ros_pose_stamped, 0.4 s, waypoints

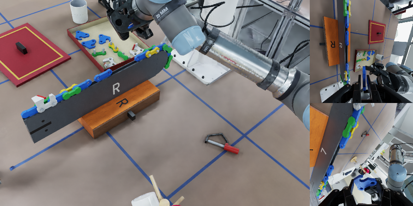R 418 -32 340, 33 87 -35, -53 48 70, 67. L 432 -9 354, -23 -60 -76, 7 -79 61, 20. Camera 936 621 904, -47 -46 -75, -75 66 7
right_pose: {position: {x: 0.4180, y: -0.0323, z: 0.3396}, orientation: {x: -0.149, y: 0.809, z: 0.487, w: 0.295}}
right_gripper: {position: 0.0671}
left_pose: {position: {x: 0.4317, y: -0.0088, z: 0.3536}, orientation: {x: 0.939, y: -0.005, z: -0.121, w: 0.322}}
left_gripper: {position: 0.0202}

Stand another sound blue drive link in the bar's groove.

right_pose: {position: {x: 0.4180, y: -0.0323, z: 0.3396}, orientation: {x: -0.149, y: 0.808, z: 0.487, w: 0.296}}
right_gripper: {position: 0.0271}
left_pose: {position: {x: 0.4305, y: -0.0111, z: 0.3522}, orientation: {x: 0.939, y: -0.005, z: -0.121, w: 0.323}}
left_gripper: {position: 0.0001}
